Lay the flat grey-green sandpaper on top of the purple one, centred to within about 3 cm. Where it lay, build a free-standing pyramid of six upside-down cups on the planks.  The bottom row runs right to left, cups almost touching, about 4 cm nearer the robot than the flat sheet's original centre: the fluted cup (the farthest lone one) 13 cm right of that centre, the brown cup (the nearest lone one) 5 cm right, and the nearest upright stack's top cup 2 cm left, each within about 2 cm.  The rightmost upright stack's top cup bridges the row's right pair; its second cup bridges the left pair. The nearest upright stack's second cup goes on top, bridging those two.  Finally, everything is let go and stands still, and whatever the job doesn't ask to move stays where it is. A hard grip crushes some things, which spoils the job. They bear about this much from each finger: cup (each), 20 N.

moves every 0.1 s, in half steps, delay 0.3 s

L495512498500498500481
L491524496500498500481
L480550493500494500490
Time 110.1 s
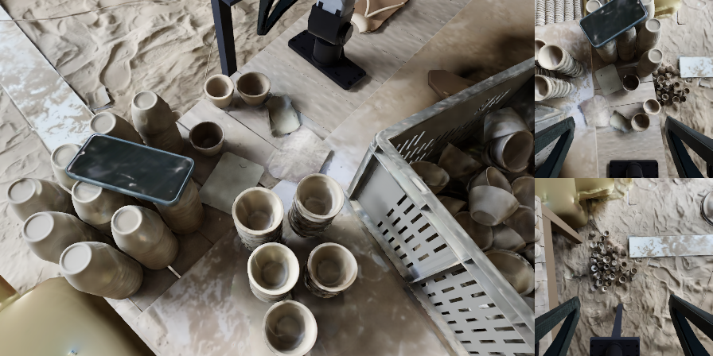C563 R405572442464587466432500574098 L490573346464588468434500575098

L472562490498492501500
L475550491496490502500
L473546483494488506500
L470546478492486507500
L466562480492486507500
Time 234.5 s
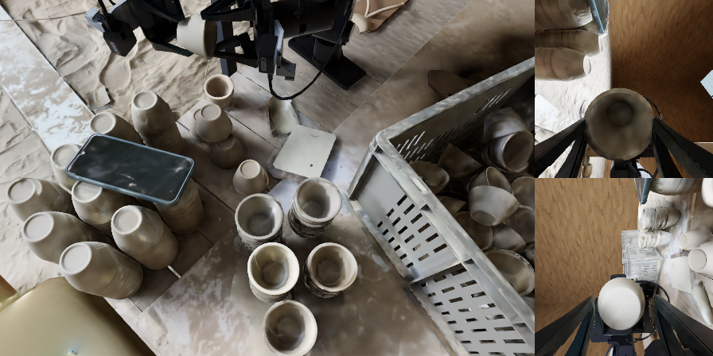C563 R468593359565501424502600503066 L477592358404501473499400498067

R511490503496502502495
R511488503496500502495
R510488506496500502495
R510488506
R510488506
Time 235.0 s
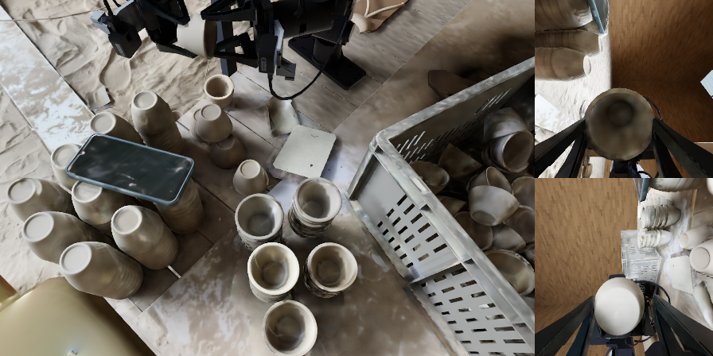C563 R470593358564502423502600504063 L477592358404501473499400498067

R509490504
R504492503
hold
R497500499502502499495
R497500499502500499495
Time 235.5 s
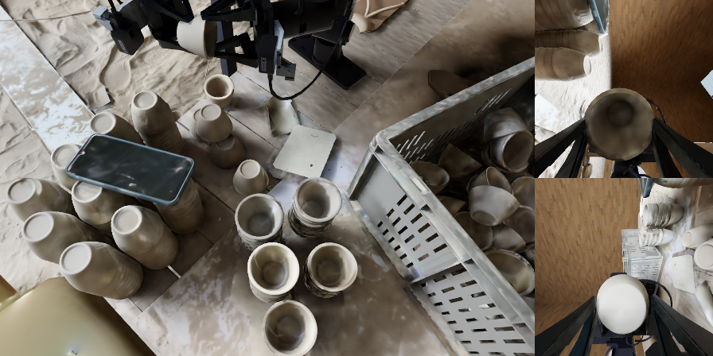C563 R471592359565501424501600502060 L477592358404502473499400498067

hold
hold
hold
hold
R500498500500500500495
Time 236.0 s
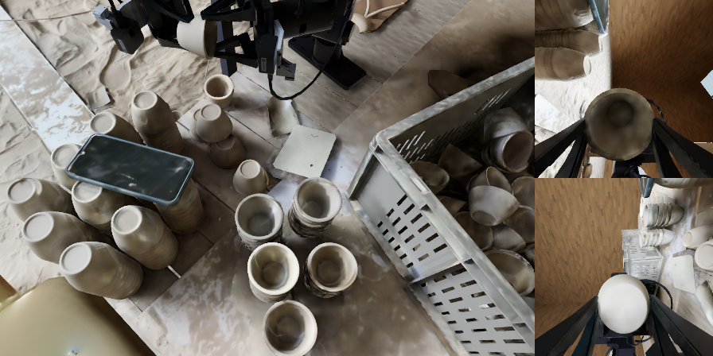C563 R471592359564501423501600502056 L477592358404501473499400498067

R500498500500500500495
hold
hold
hold
R500498500500500500507
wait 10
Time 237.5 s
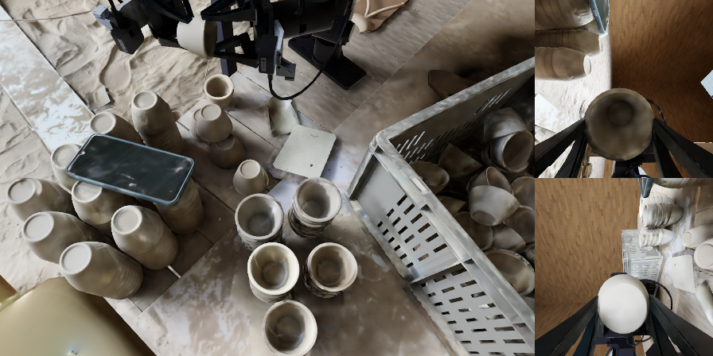C563 R471592359564502423501600503054 L477592358404502473499400498067

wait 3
L502500499500500500516
L500500500500500500516
L500502500500500500510
L498504501
R500496500 L500506500
R500496500 L500506500
R497496499 L510504497
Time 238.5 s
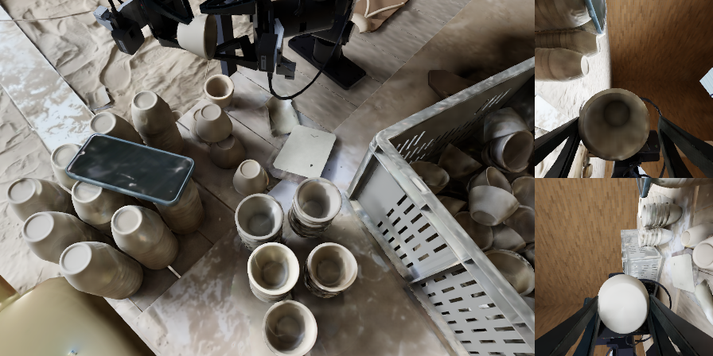C563 R471592359564502423501600504054 L476591358404500473500400499083

R494496501 L518506495
R490498499496498505500 L531506490503502496500
R492500498496496509500 L541508487502506492500
R493504490494494519500 L542508477498512483500
R493512483495492528500 L536508474494520476500
R501524477496488539500 L525514466491528466500
R508536473498486547500 L517526464491532459500
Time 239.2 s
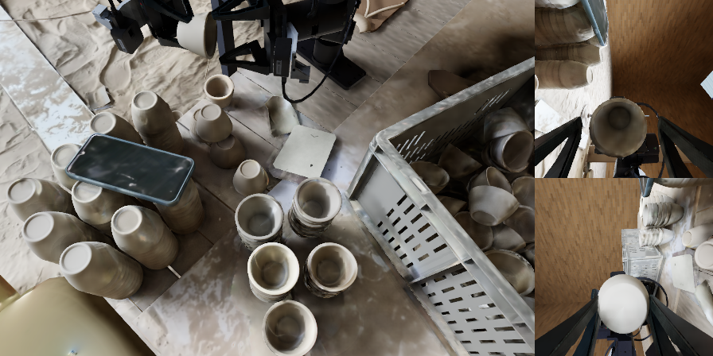C563 R471591359565502424500600502054 L482591354405501469498400501083

R516550471500484550500 L512532464490532456500
R522568470502482554500 L512536468490532453500
R527582470506482553500 L513540474490530453500
R528588471507482555500 L516540475492530452500
R524584473507484555500 L521542475491526450500
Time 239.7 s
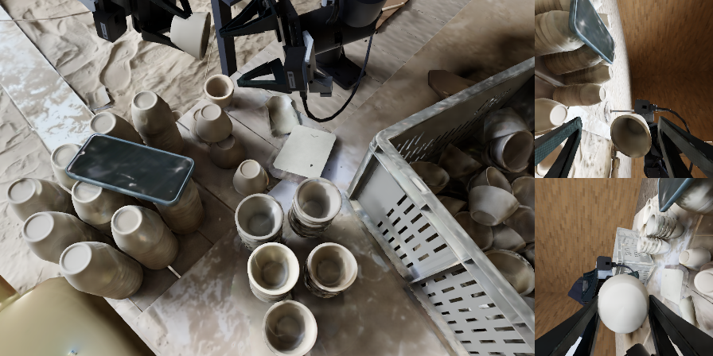C563 R471587353567512427475596492054 L487588339405520477476404513083

R522580474506484558500 L524540473493526449500
R521578472506484558500 L529538473493524449500
R521580475506482558500 L532538471495524448500
R519582476506482558500 L539540476495524448500
R518584479508482557500 L545542478497522449500
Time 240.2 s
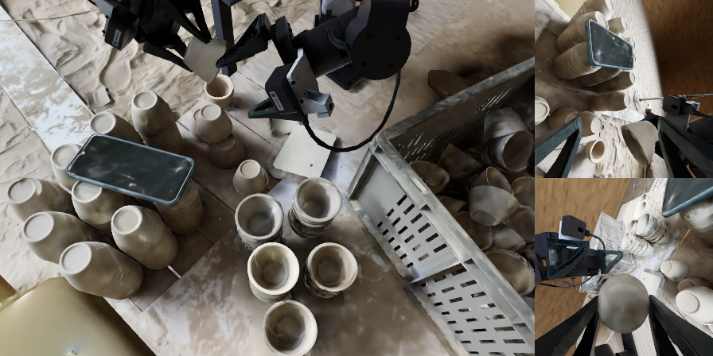C563 R476591346567531432445582484054 L490589326412545486453418533083

R518582479508484557500 L552544483497522449500
R518578479508484557500 L559544484497522449500
R517578477506484558500 L566544483497522449500
R514576476506482558500 L567544482497522449500
R513578477507482560500 L567544482497520449500
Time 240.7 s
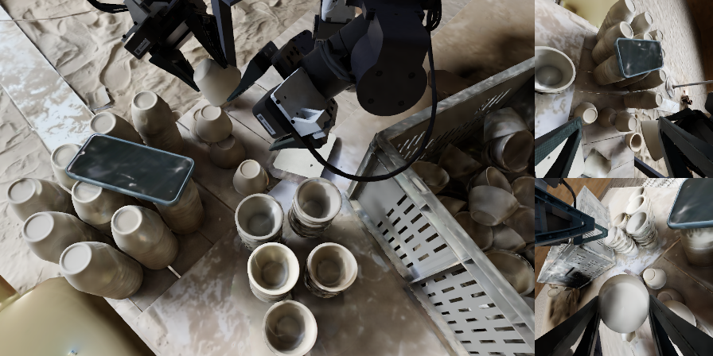C563 R480596339558551436423558475054 L496591314428568487436442551083

R514580479509484559500 L566544483497520449500
R513580482509484559500 L566542480497520449500
R511582483510484556500 L569540476497520449500
R508590485511486549500 L565540478498518451500
R501596490512490543500 L559538484501516456500
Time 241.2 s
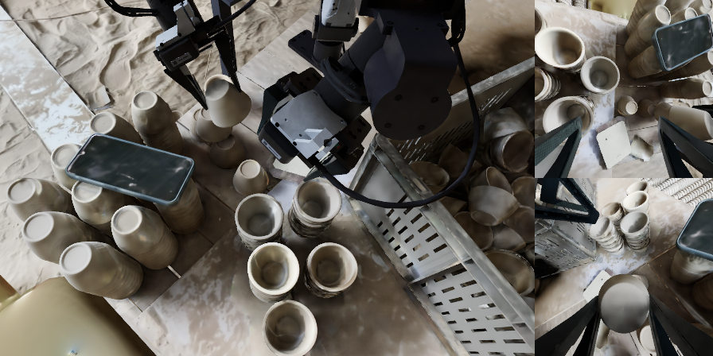C563 R484599332544565438411527465054 L506595304450585484430472565083

R497588499513492532500 L545534498506510469500
R496584502511494521500 L531530506508508477500
R496576502509496513500 L522528511512504484500
R499578503509498509500 L517526511512502489500
R501574502510498506500 L513524511511502492500
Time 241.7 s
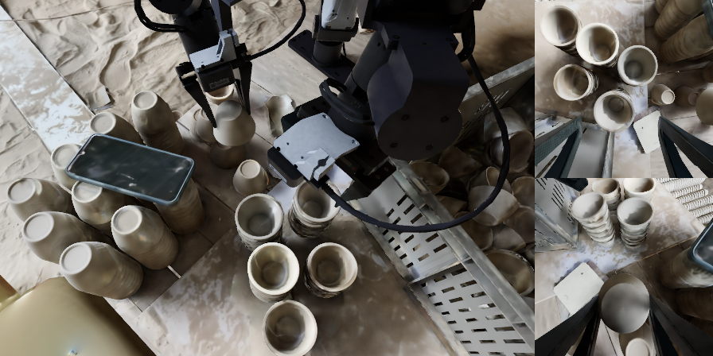C563 R487606328531574440409504458054 L516598296472593478433497574083

R504554500507496505500 L510524515513500495500
R506546499505496504500 L506522515514500497500
R506552499505496504500 L504522516515500499500
R507558501506496503500 L502522517513498500500
R506558503508498502500 L502524520515498499500
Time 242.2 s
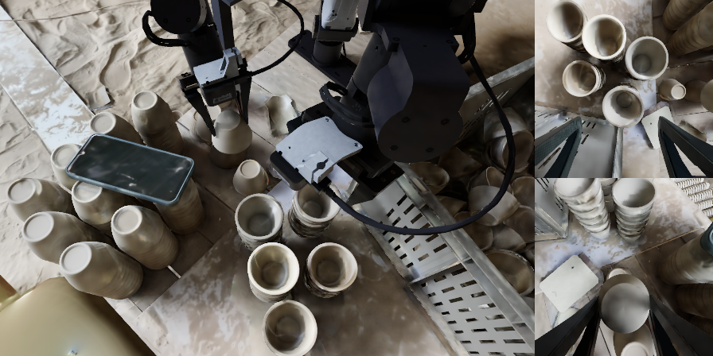C563 R485612329528577442409501458054 L518598295477595477435502576083

R508550502507498501500 L502524520516498500500
R508548502507498501500 L502524520516498500500
R509544504507498501500 L501520515512498500500
R507544505507498501500 L501510511507498501500
R508544507507498501500 L501504506
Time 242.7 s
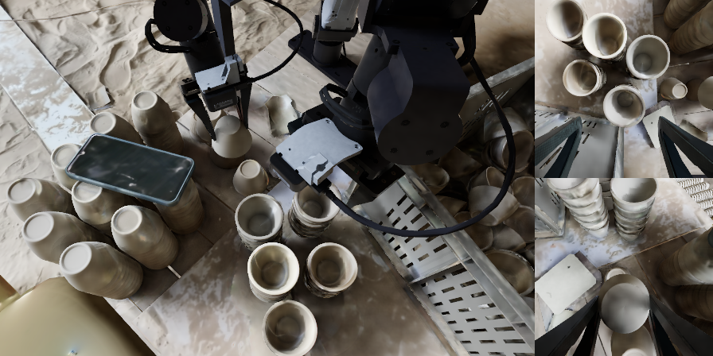C563 R485615328527576442409500458054 L518599296478595479435502576083

R508540507507498501500 L500502504
R507536505507498501500
R506528503505498502500
R504524503
R501524502
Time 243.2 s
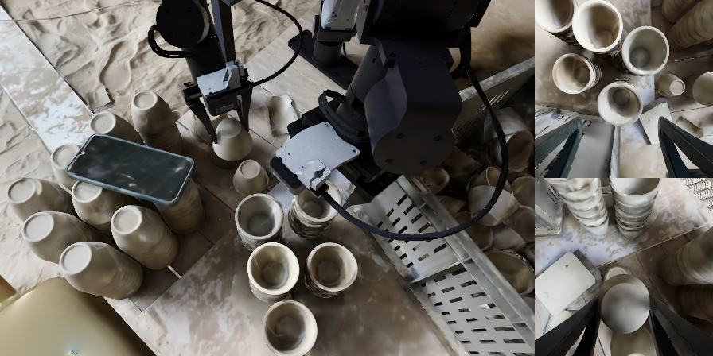C563 R486617328527577442409500458054 L519601297478596483435499576083

R498522501
R498518501
R498510501
hold
hold
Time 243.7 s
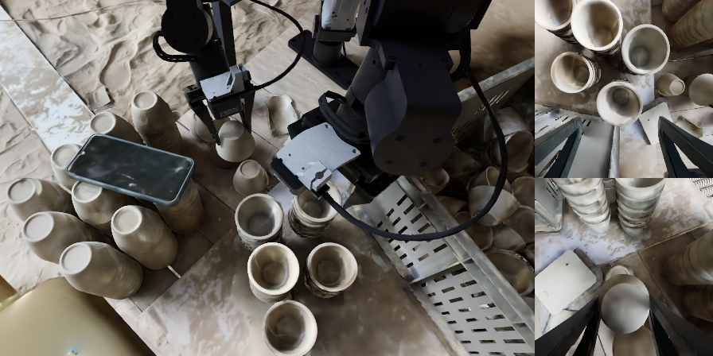C563 R486619329527578443410501457054 L519601297478596483434498575083

hold
R498500501 L497504499
R498504501 L497510499
R498510501 L499520498
R500516500 L496524493
R499516498 L497524490494500501500
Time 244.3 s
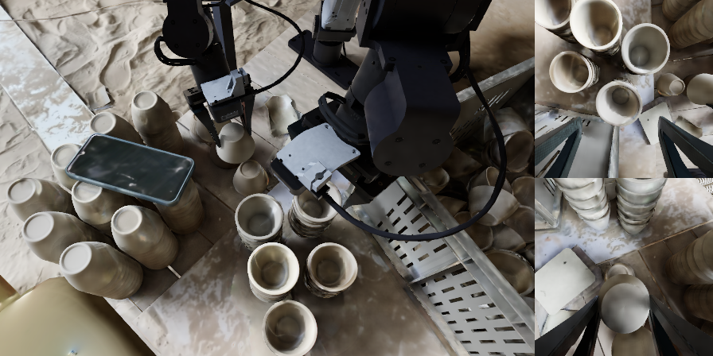C563 R486621329527578444410500457054 L519602298478596484434498575083

R500512496 L496516489491500500500
R500508496 L495506487489502501500
R500502496 L494494485488502502500
R500502496 L495490487488502502500
R500500496 L494492489489502501500
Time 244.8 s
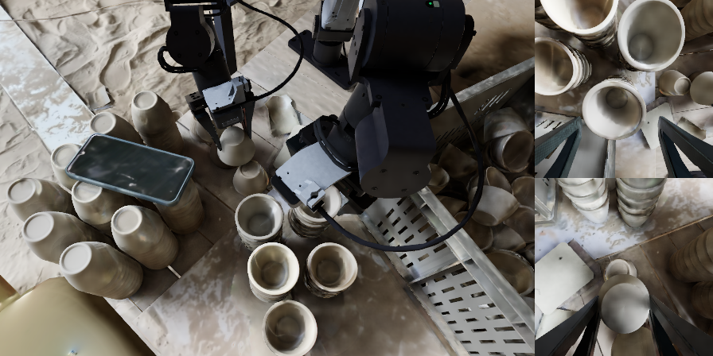C563 R486625329527579445410501457054 L519611299479597488434495575083

R500500496 L495494491489502501500
R500498496 L496492493491502500500
R501496497 L496490493491502500500
R500494496 L496484493489502501500
R501494497 L494482494491502500500
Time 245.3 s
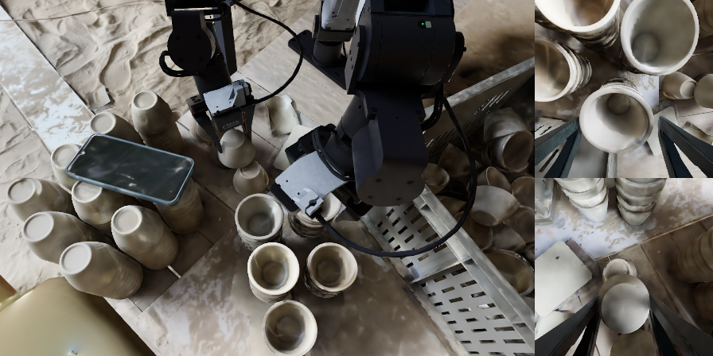C563 R486626329527579445410501457054 L519614298478597487434495575083

R501494497 L495480496491502500500
R499496498 L494478494491502500500
L495478496491502500500
L495478496491502500500
L496480497491502500500
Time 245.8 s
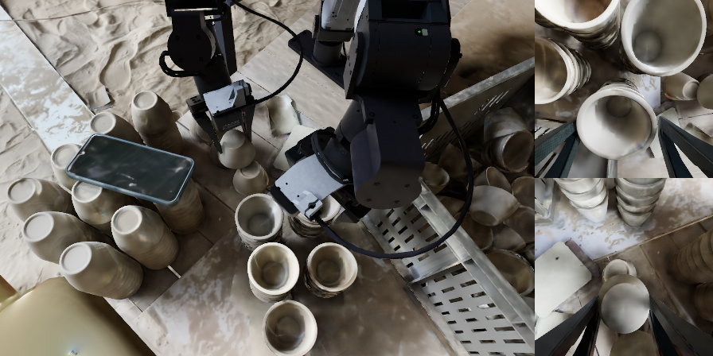C563 R486626329527579444410501457054 L519615297478597487434495575083

L496486497
L499496498
R500496500
R500496500 L500506500
R500496500 L500506500
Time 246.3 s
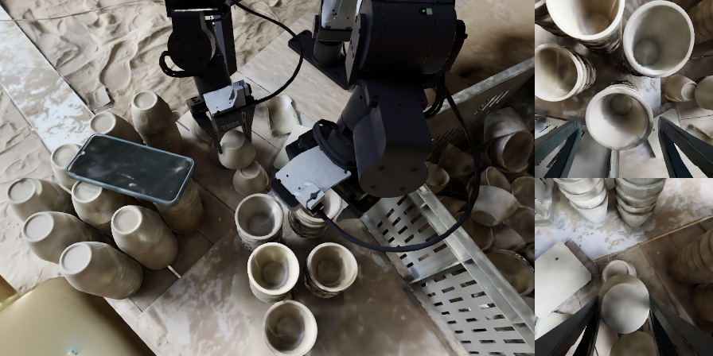C563 R486626329527578444410501457054 L519612297478596483434499575083

R500496500 L500504500
R500496500
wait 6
R500496500
hold
hold
hold
hold
R500498500 L499504498
R500500500 L499506498
L500506500
L500506500
R500500500500500500514 L500506500502500499495
R500500500500500500512 L500506500502500499495
R500500500500500500507 L502506499502500499494
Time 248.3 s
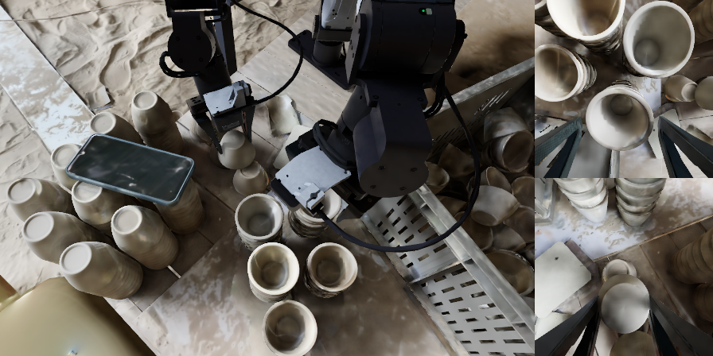C563 R486626329527579444410501457054 L519612297478596482434499575083

L502504499502498499494
L502502499500498500494
L500500500500500500494
L500500500500500500494
hold
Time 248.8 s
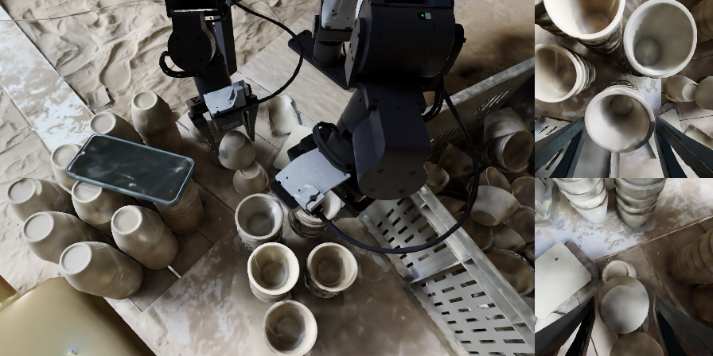C563 R486626329527578444410500457065 L519613297478596483434498575073

hold
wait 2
L500500500500500500495
L500500500500500500507
hold
hold
